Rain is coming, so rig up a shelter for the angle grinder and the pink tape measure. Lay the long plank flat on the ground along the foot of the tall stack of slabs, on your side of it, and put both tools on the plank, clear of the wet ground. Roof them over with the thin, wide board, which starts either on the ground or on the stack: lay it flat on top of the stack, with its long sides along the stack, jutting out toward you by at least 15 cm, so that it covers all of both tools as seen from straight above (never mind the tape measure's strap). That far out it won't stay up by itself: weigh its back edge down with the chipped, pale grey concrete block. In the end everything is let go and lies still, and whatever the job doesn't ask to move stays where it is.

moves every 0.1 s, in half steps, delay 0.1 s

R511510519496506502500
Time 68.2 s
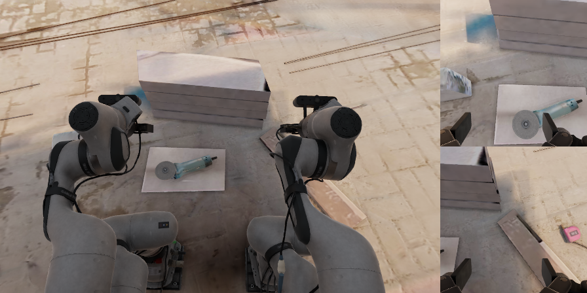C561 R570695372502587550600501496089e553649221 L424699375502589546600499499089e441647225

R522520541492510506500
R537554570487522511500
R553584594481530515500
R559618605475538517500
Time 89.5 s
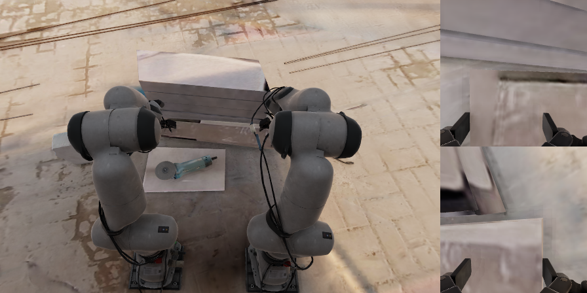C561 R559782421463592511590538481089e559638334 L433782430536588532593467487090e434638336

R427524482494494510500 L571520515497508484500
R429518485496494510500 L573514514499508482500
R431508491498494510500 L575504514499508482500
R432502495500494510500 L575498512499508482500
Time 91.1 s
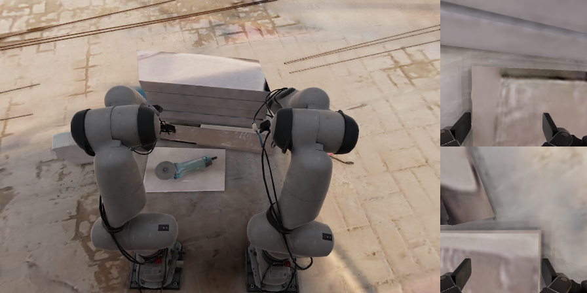C561 R561789423460591510589542481089e561643339 L432790429541586531591462484089e432642341

R498504490496492502500 L506490494500502494500
R496502490496492502500 L508490496498502494500
R496502490496492502500 L508490496498502494500
R496500490496492502500 L508490496
R495502488496494502500 L508490496
R495502488496494502500 L506490496
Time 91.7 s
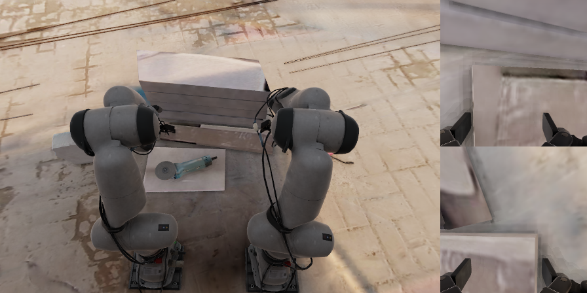C561 R561789424459591510589542481089e562644339 L432790429542586530591462484089e431642341

R495502488496494502500 L504492496
R495500488496494502500 L500492498
R495500488496494502500 L500492498
R498500490498494500500 L500492498
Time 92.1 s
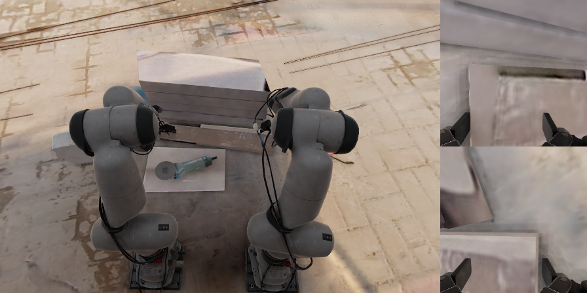C561 R561789423459591510589542481089e562644339 L433789428543585530590460484089e431642341

R500500492498494500500 L500492498
R500500492498494500500 L500492498
R500500492498494500500 L500492498
R500500492498494500500 L500494498
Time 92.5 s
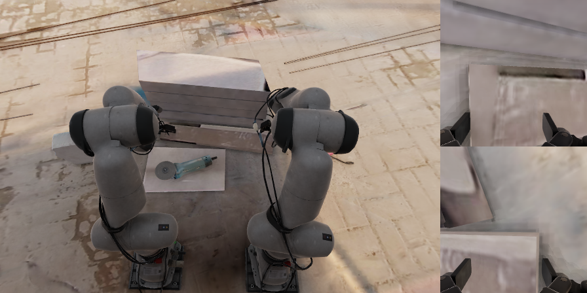C561 R561789423459591510589542481089e562644339 L433789428543585530590460483089e431642341

R500500492498494500500 L500496498
R502500492
R502500494
R504500496
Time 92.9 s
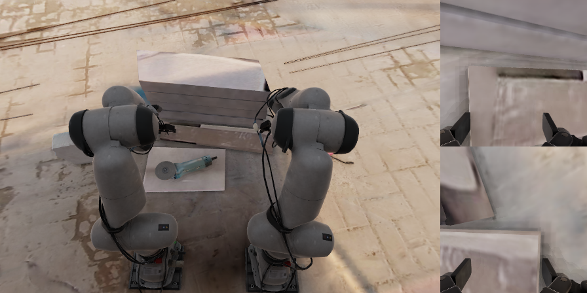C561 R561789423458591508589542483089e562644339 L433788429543585530590460483089e431642340

hold
hold
hold
hold
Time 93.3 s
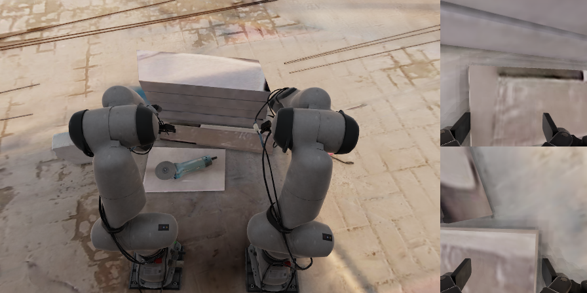C561 R561789422458591508589542483089e562644339 L433789428543585529590460484089e431642340

hold
hold
hold
hold
hold
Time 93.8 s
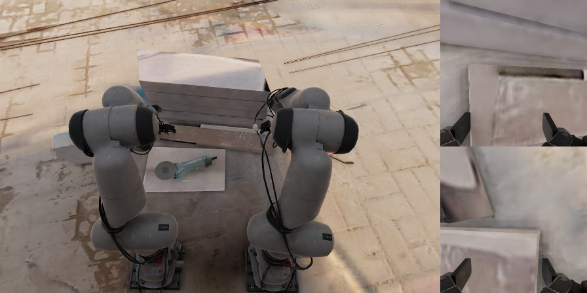C561 R561789422459591508589542483089e562644339 L433789428543585529590460484089e431641340

hold
R512488497 L486482501
R526478495 L472468501
R532442492 L470424495502502504500
R534410490 L475386489504504506500
R559404481508496496500 L508366460509516524500
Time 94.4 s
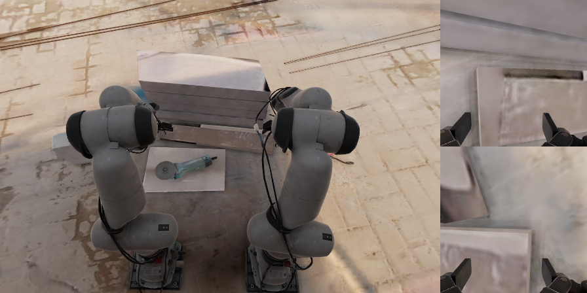C561 R565786422459591507590541484089e562642337 L428782428542586529591462483089e432637334

R587412470513492489500 L539358430512526537500
R612442452517486485500 L565362403513534553500
R627470438519482483500 L573374392513536557500
R590488448515486487500 L554406413512526543500
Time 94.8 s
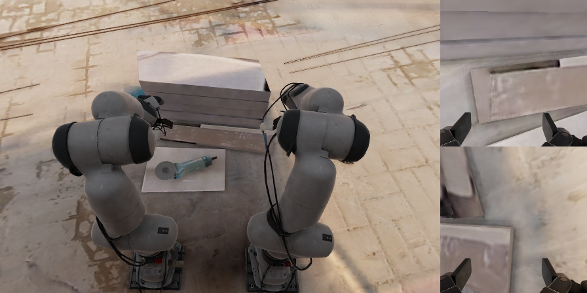C561 R581776420464593512593537492089e564637331 L435763419526593526593484466089e434627316

R594498451517486483500 L544422420512526539500
R556498467513488487500 L523448441509520530500
R574498464515486483500 L535446436510526540500
R596496459519484479500 L550452425508532548500
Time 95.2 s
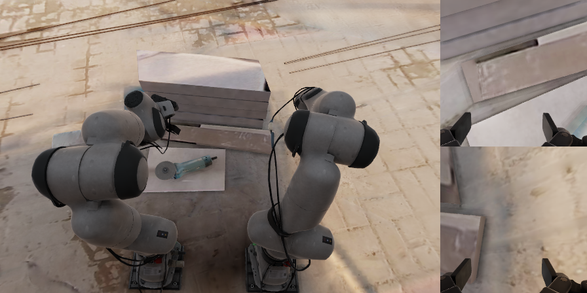C561 R593777415469594515595532500089e568636329 L441754407511596525589502454089e435621297

R624496452523480475500 L564456413507540556500
R636496447523480475500 L571480402503544560500
R636496447523480475500 L567502397499544562500
R624494452521480477500 L561532401495542560500
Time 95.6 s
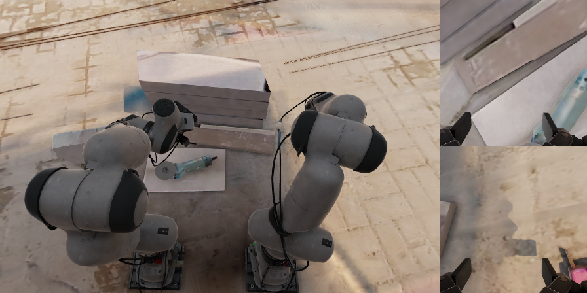C561 R613777409478595521597520513089e572636327 L453751393488596526572526436089e439621284

R610496459521482477500 L560552407493540558500
R595496467519484479500 L556562421491536553500
R583500472517488481500 L555564433488532547500
R567502479515490483500 L554558451488526537500
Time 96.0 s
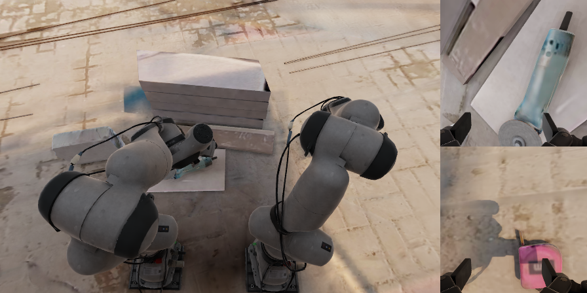C561 R630777403485595527597509523089e577636324 L460759377464590527548542423089e445621281

R557504483513492485500 L554554463485522529500
R543506488511494489500 L553544479487518519500
R534506494510496492500 L552536489489514513500
R522504501508498494500 L546526500490510504500
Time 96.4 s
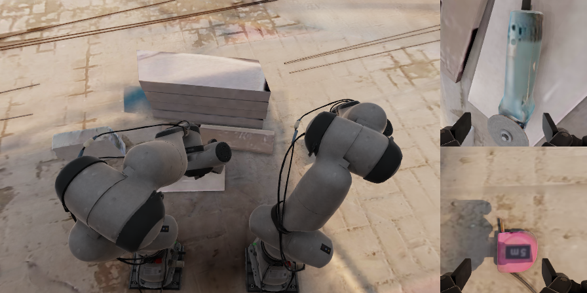C561 R638777400488595530596503528089e579636323 L463765370454585527534545417089e447621286

R512502505506500494500 L540518506492506500500
R506502510506502496500 L535510510494504498500
R504502510506502496500 L533506510496504498500
R504502510506502496500 L533504510
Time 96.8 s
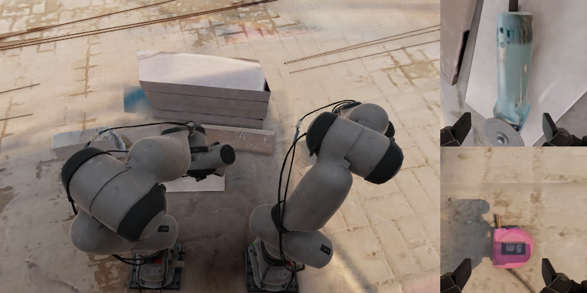C561 R639777399489595530596502529089e580636323 L464767369453584526532544416089e448621290

R506502508506502496500 L533504510
R504502508506502498500 L533504510
R504502508506502498500 L533506510
R504502508506502498500 L533506510
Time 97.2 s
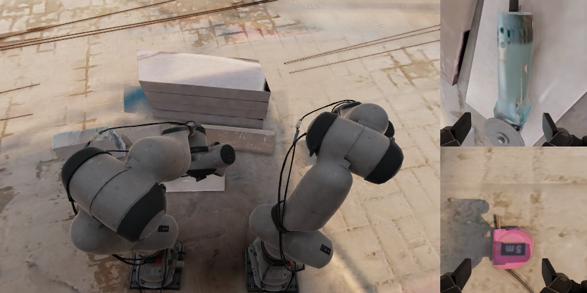C561 R639777399489595530596502529089e580636323 L464767370453584526532544416089e448621290

R504502508506502498500 L526506509
R504502508506502498500 L522506507
R504502508506504498500 L518506507
R504502508504504498500 L518504507
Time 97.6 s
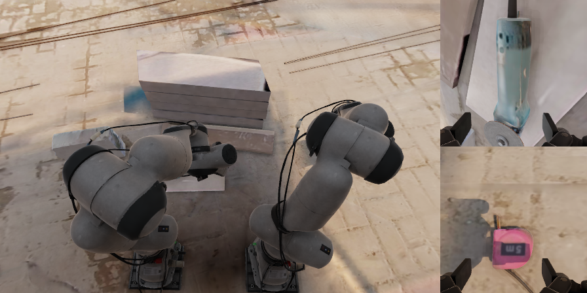C561 R639777400489595531596501529089e580636323 L465767370453584526532544416089e448622291

R504502504 L518504507
R504502504 L518504507
R504502504 L518504507
R504502504 L518504507
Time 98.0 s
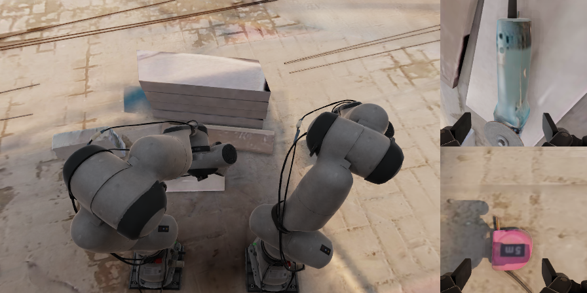C561 R639777400489594531596501529089e580636323 L466767370453584526531544416089e448622291

R504502504 L514504505
R504502504 L510504504
R502502504 L504504500
L502502500
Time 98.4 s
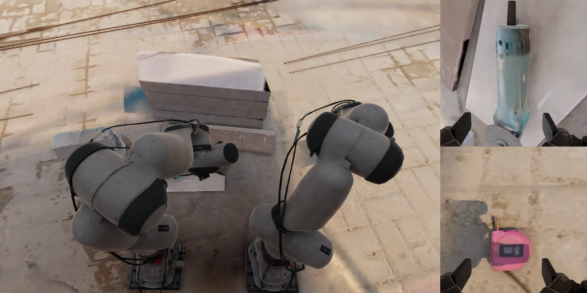C561 R639777400490594532596500528089e580637323 L467767371454585526532543415089e448622293

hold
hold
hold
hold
